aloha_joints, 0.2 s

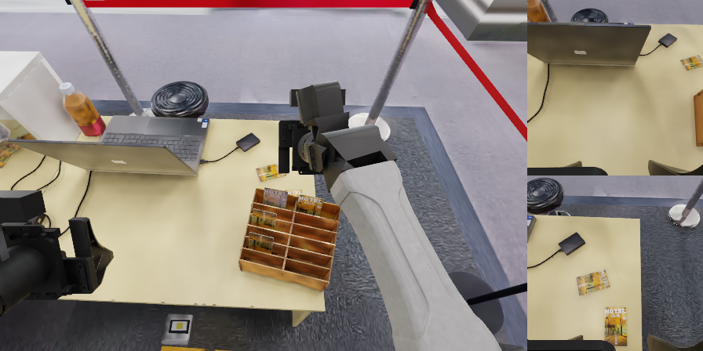R joints 15 134 141 -54 8 10, 556 -115 194, 68 4 -73, 4 -100 -1, 71. L joints 0 71 72 -42 -1 -1, 334 252 241, 74 1 -67, 2 -100 0, 74. Camera 221 -34 644, 57 1 -82, 2 -100 0
[0.000, 1.246, 1.259, -0.741, -0.014, -0.014, 1.00, 0.268, 2.335, 2.456, -0.948, 0.145, 0.177, 0.97]

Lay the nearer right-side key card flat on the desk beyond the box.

[0.000, 1.246, 1.259, -0.741, -0.014, -0.014, 1.00, 0.277, 2.245, 2.392, -0.989, 0.179, 0.191, 0.97]
